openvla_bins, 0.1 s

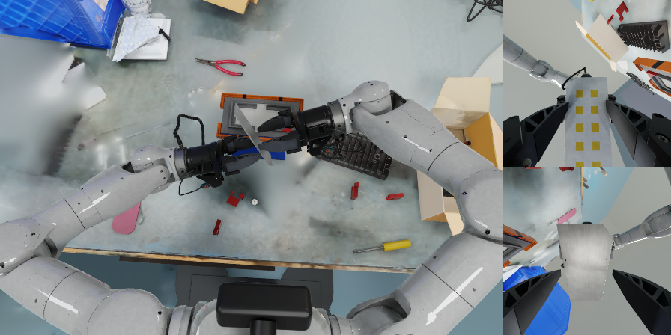R 24 -75 777, -96 25 13, 1 52 -85, 83. L 12 -43 797, 98 -18 -8, -2 -51 86, 70. Camera 1038, 0 -31 -95

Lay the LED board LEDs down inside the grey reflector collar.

126 129 128 128 128 128 239 128 128 128 128 128 128 83
